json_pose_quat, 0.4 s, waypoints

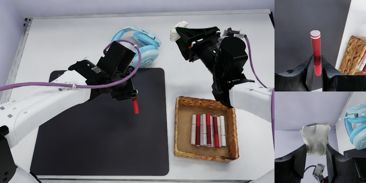R 470 -120 215, 91 42 -7, -7 -2 -100, 37. L 318 32 98, 42 -27 -87, 9 -94 34, 13. Camera 10 -17 737, 44 5 -89, 2 -100 -4
{"right": {"position": [0.470, -0.120, 0.215], "rotation": [0.577, -0.614, 0.396, -0.365], "gripper": 0.037}, "left": {"position": [0.318, 0.032, 0.098], "rotation": [0.160, 0.963, 0.082, 0.202], "gripper": 0.013}}

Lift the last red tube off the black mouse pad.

{"right": {"position": [0.409, -0.010, 0.216], "rotation": [0.617, -0.658, 0.318, -0.292], "gripper": 0.000}, "left": {"position": [0.290, 0.065, 0.199], "rotation": [0.471, 0.781, 0.284, 0.296], "gripper": 0.000}}
